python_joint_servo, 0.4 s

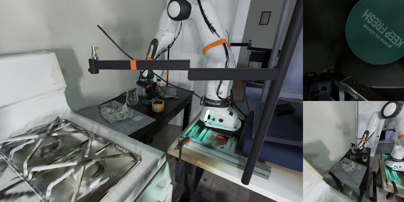R joints 3 27 -11 -137 12 162 94, 476 -82 2, -2 -1 -100, 92 -38 -2, 89. Camera -190 904 539, 51 -75 -41, -83 -56 0
arm.servo_j([0.060, 0.478, -0.190, -2.388, 0.211, 2.829, 1.644])
arm.gripper.move(0.089)

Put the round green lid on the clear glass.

arm.servo_j([0.036, 0.514, -0.154, -2.376, 0.234, 2.873, 1.636])
